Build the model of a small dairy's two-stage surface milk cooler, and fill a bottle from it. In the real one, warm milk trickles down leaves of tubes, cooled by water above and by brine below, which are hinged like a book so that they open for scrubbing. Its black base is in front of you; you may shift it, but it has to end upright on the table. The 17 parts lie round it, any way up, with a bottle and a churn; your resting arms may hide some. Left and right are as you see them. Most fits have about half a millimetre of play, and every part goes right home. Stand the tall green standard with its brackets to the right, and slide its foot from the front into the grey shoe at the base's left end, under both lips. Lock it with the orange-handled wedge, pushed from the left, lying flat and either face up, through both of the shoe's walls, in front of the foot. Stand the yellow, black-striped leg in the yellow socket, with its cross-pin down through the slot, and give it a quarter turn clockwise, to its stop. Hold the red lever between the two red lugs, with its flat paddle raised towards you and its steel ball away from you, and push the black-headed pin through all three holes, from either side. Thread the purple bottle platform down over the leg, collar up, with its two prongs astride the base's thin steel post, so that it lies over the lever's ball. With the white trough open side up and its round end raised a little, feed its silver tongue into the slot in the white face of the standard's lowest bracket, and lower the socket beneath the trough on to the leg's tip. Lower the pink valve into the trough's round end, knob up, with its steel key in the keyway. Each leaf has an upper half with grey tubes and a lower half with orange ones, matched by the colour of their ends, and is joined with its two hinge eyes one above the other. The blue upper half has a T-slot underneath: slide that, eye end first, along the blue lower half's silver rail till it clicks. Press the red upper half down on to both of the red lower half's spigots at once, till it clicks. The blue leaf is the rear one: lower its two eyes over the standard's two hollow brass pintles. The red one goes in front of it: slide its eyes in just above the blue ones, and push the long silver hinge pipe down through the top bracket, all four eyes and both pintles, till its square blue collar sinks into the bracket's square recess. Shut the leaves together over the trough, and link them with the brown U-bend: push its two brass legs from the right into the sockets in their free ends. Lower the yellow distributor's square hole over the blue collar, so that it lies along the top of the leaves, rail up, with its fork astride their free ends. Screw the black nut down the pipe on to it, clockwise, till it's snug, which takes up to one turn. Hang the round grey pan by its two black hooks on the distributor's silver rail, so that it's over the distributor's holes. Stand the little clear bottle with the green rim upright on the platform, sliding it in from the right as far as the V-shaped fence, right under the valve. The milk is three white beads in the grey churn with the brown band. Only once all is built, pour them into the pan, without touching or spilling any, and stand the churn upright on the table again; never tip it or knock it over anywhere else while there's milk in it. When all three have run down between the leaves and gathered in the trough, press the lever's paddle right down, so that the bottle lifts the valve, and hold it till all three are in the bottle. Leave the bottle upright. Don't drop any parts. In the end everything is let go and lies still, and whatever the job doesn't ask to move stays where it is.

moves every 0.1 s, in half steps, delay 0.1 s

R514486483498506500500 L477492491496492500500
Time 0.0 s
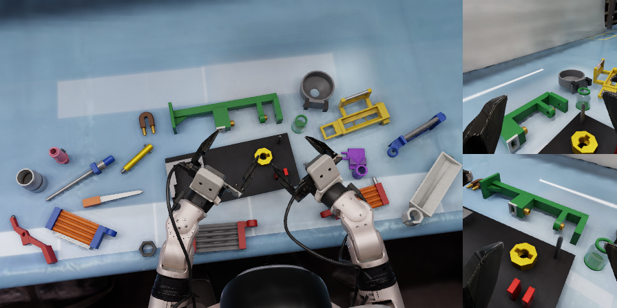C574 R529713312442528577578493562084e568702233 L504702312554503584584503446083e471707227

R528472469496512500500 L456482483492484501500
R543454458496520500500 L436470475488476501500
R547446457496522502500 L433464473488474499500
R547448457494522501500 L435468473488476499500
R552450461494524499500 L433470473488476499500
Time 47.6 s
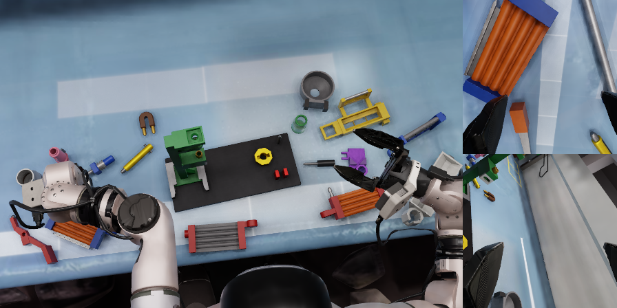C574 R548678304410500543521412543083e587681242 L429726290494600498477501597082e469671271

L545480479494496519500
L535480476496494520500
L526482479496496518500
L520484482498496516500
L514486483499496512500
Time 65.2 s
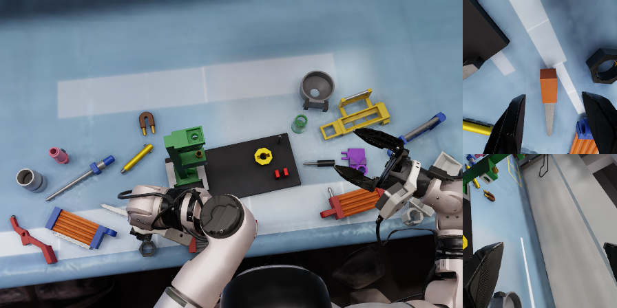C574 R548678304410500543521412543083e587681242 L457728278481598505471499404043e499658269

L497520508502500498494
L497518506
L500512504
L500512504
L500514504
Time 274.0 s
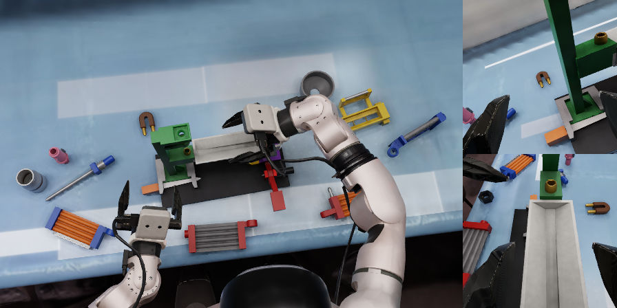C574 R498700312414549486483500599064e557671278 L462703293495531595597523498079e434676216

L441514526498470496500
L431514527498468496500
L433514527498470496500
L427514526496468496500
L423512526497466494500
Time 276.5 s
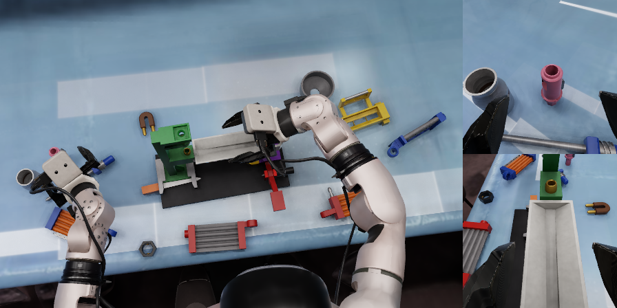C574 R498700312414549486483500599064e557671278 L415719308443552564575500566079e440688232

L495492506
L495490506
L497490506
L495490506
L496490504
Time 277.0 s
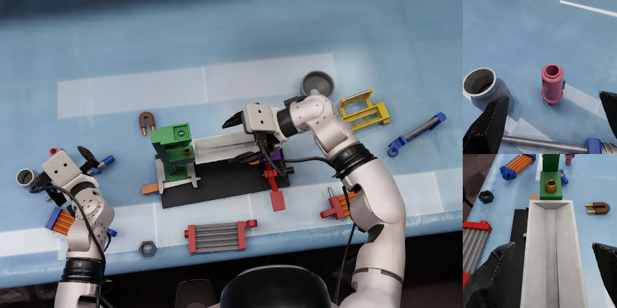C574 R498700312414549486483500599064e557671278 L415719308443552564575500566079e440688232

L498494502
L498496502
L500496502
hold
hold
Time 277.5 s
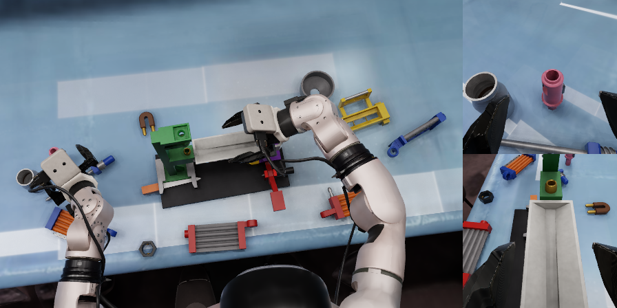C574 R498700312414549486483500599064e557671278 L414719309443551564575500566079e440688233

hold
L493508509500498498460
L486514517500498498460
L480518516500498500474
L483520510498498502493
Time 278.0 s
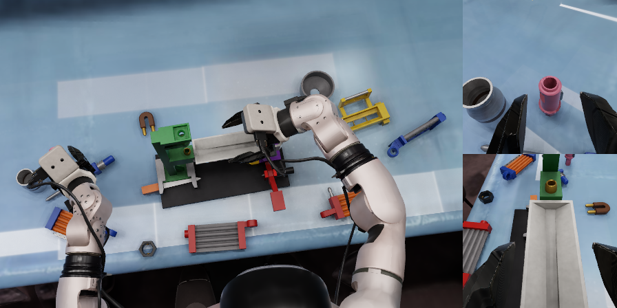C574 R498700312414549486483500599064e557671278 L413719311443550565574498567042e441688235

L487516509
L489514507
L489514507
L489514509
L491512509
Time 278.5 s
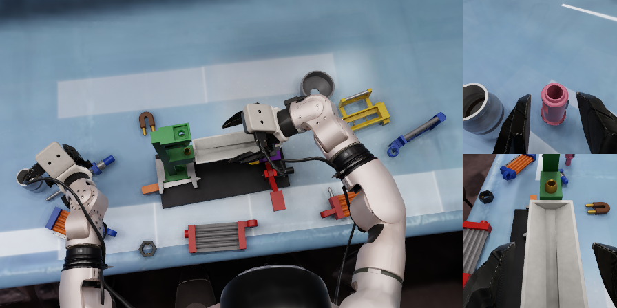C574 R498700312414549486483500599064e557671278 L410721313442550564574498568039e442689238

L494510503
L498508500
L502504500
L502504500
L502504500
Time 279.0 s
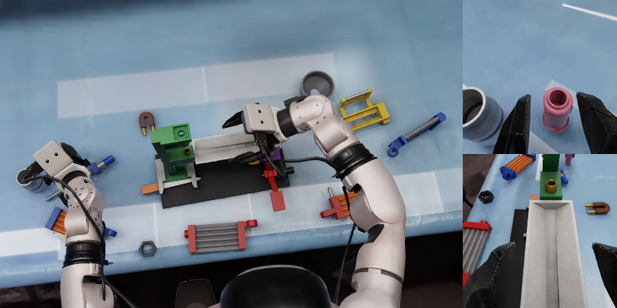C574 R498700312414549486483500599064e557671278 L409722314442550564573499568039e443689239

L502504500
hold
hold
hold
L502500500500500500461
L502500500500500500461
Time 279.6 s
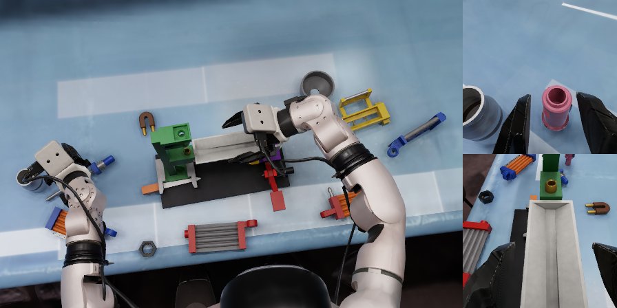C574 R498700312414549486483500599064e557671278 L409723314442551564574499568031e443689239

L500498500500500500476
L500500502500500500479
L500500502500500500479
L500500500500500500479
hold
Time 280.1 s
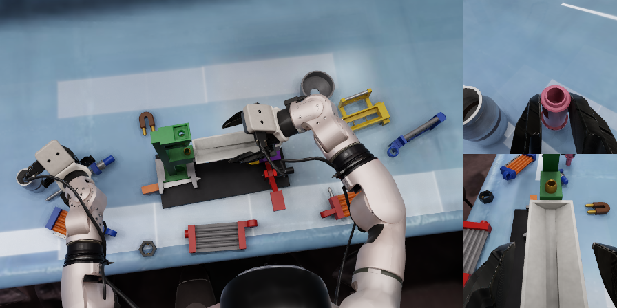C574 R498700312414549486483500599064e558671278 L409723314442551564574499568021e443688240

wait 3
R500484500511504507500 L500476502
R500468500524508517500 L500452504502500498490
R498458496530508523500 L510434515511508493490
R494452495531506526500 L523428529519514490490
R492460497524504521500 L521442526519514492490
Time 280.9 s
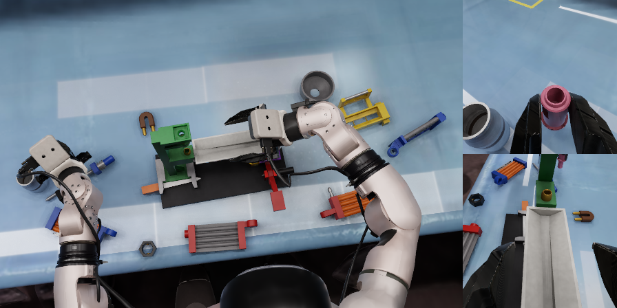C574 R499696312410543495488486598064e564671275 L410715316444549567576497565021e441686239

R496458498526506521500 L527444529523518492490
R498454498532508524500 L532436538529524491490
R500448496537510526500 L540428539533528492490
R499446494539508528500 L540426537535528492490
R499446490539508528500 L541420533537528492490
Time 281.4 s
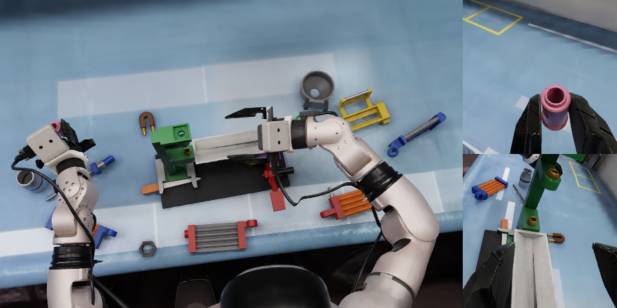C574 R499687311404527509498463593064e570673271 L417702323460538583585482549021e439684238

R501446488539508528500 L541420529537528492490
R502446482539506526500 L542420523535530494490e502506498
R500446480539506526500 L542420519535530496490e504508500
R501448474540506524500 L543420511534530500490
R501450470540506524500 L546422507534530500490
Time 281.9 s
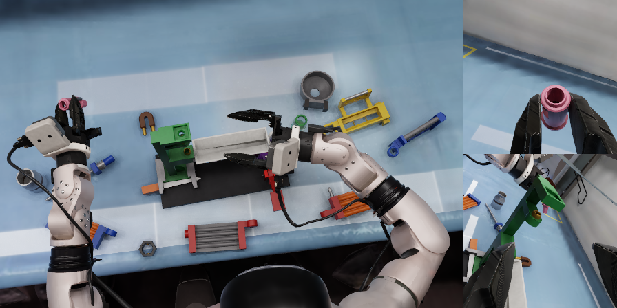C574 R498676308402503518513440579064e575676267 L427687329482516597593469522021e439685238

R502452466542504525496 L550422501536530500490
R502452464542504525500 L551422495534530502490
R502454462542504525500 L555424490534532504490
R500454460542502523500 L558428484532534505490
R502458462538502522500 L559430478532532505490
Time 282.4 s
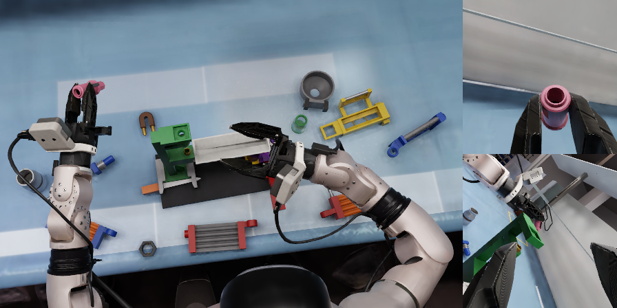C574 R498666301404479519528423557061e577679263 L439672329507492599595469491021e439685237

R502462464534502520500 L559434474531532507490
R503478476521502512500 L562440469531534507490
R501490488510502505500 L562446465529534509490
R502500496 L541464474520522504490
R502502500 L541466472519522506490e508512499
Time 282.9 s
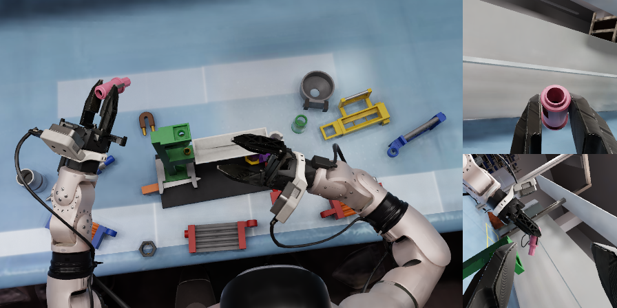C574 R498660296407466514536417542061e576681262 L453661323532473591590479462021e439685236

R504504502 L550464465521526506490e508512499
R504504502 L537474470517520506490
R502504500 L542478466517520506490
L549476459521526508490
L540478466517522506490
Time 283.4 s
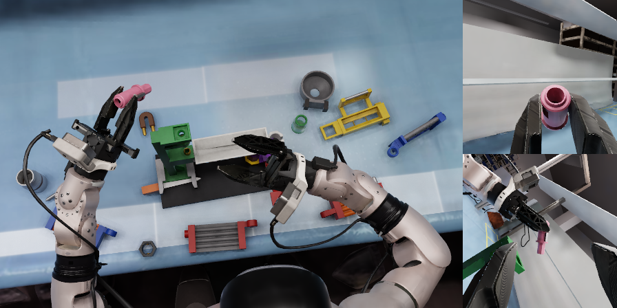C574 R498660296407466515537417542061e577681262 L463655317549465580583490445021e440687236

L541482460515522506490
L549484453517526508490
L541486460515522506490
L541488458517524508490
L546492451517526508490
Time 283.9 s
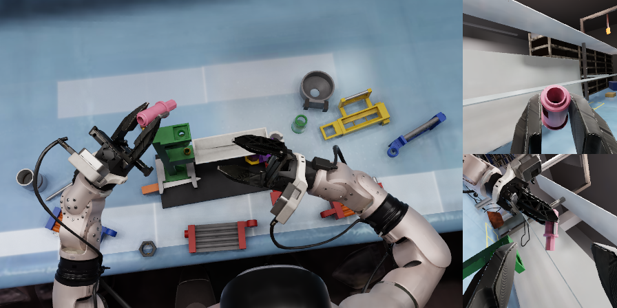C574 R498660296407466515537417542061e577681262 L473652308565459565572503430021e440687235

L539494458513522505490
L533494459512520503490
L528494461511518505490
L526496461511518505490
L522496468510516503490e508510499
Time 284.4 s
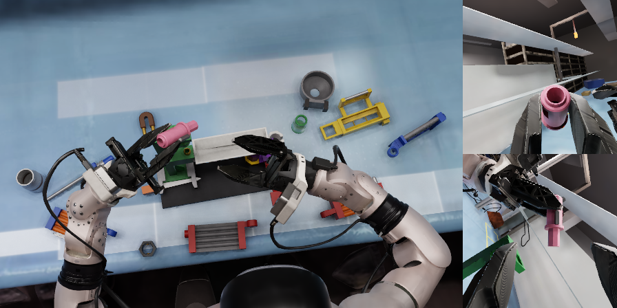C574 R498660296407466515537417542061e577681262 L481651299577458549559515421021e440688234

L512498479506510501490e508510501
L510498485506508501490
L508498485506506501490
L508498485504508500490
L508496483504508500490
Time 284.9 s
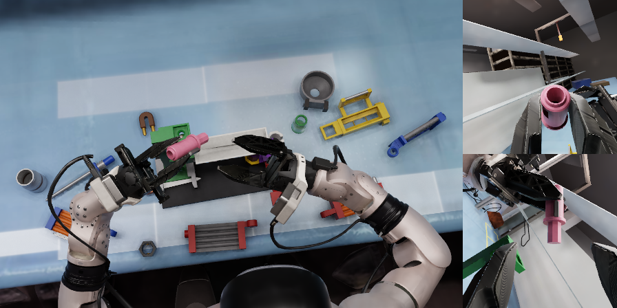C574 R498660296407466515537417542061e577681262 L484651294581458540552521417021e441689234

L508498485504506500490
L508498485504506500490
L505498487504506498490
L501500492
hold
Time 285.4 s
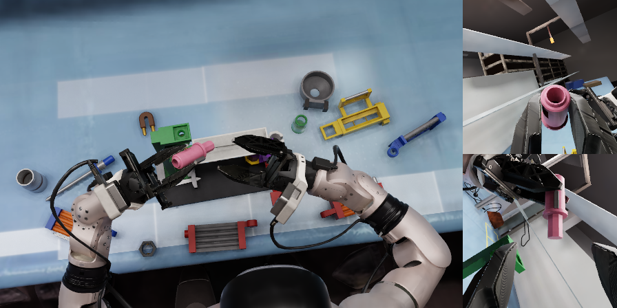C574 R498660296407466515537417542061e577681262 L486650291584458535548525416021e441689233

hold
hold
hold
hold
hold
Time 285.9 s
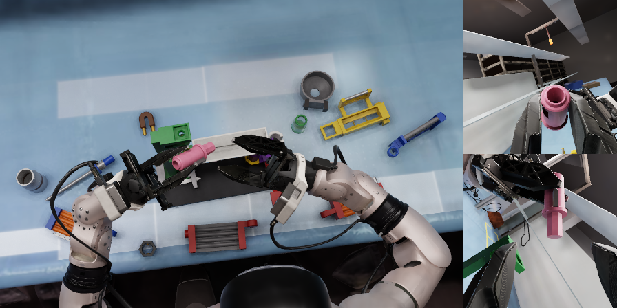C574 R498660296407466515537417542061e576681262 L486650291584458534547525416021e441690233

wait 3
R485494504500500502471
R473490507500500502471
R467488508500500502484
R471496509
R475496507
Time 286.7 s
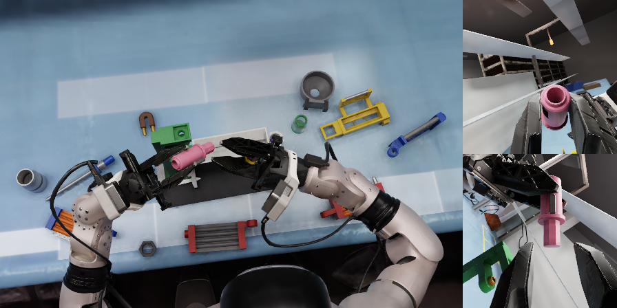C574 R495658297408465515538417541033e574682264 L486650291584457534547525415021e441690233

R479496506
R486498502
R486498502
R482498500
R480496502
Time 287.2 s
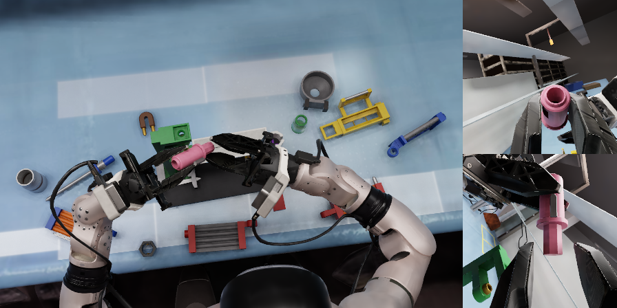C574 R491657298408465516539418542033e571682266 L486650291584457534547525415021e441690233

R486498500
R492500501
R494500499
R494500497
R494500497
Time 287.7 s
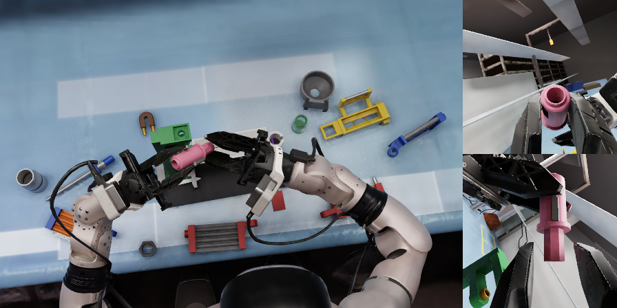C574 R490657298408465516538418542033e570682267 L486650291584457534547525415021e441690233

R494500497
R496500498
hold
hold
R500500500502500500467
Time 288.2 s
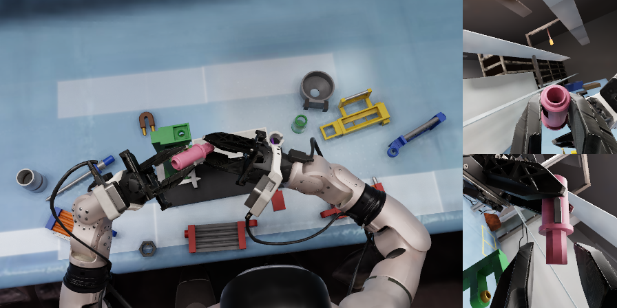C574 R489657298408465516538417542033e570682268 L486650291584457534547525415021e441690233

R500500500502500500467
R500498498502500500482
R500500498500498500486
R500498498500498500486
R500498498500498500486
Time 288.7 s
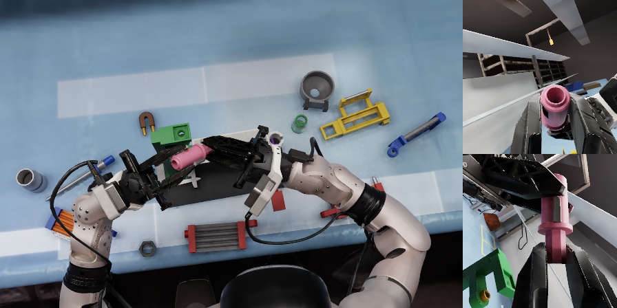C574 R489657298408465516538417541015e570682268 L486651291584457534547525415021e441690233

hold
hold
hold
hold
L500498500500500502516
L500498500500500500516
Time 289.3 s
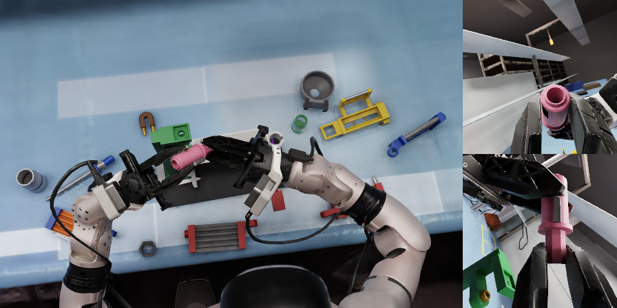C574 R489657298407465515538417542015e570682268 L486650291584457534547525415022e441690233

L500500500500500500513
R502500504
R500500504
hold
hold
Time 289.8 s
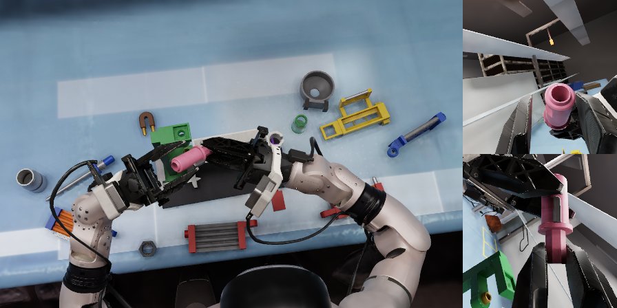C574 R489657298407465514538417542015e569682268 L486650291584457535547524415036e441690233

hold
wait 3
L487506495
L477512491
L469512493
L476508495
